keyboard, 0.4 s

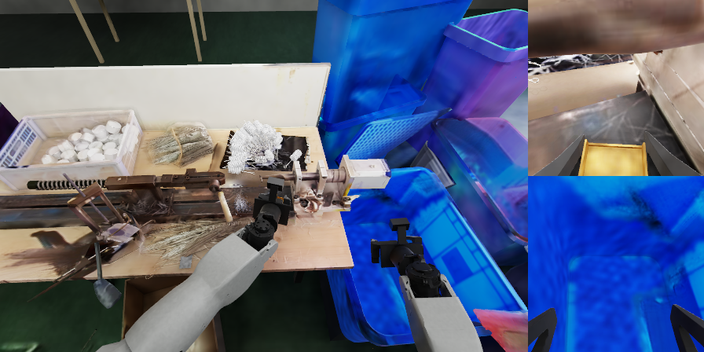R 381 734 353, 9 62 78, 99 -16 1, 89. L 44 668 467, 24 43 87, 96 -1 -27, 46. Base. Camera 723, 0 77 64, 100 0 0

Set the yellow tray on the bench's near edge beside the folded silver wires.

L> d3 r16 s18 i1 e1 x5
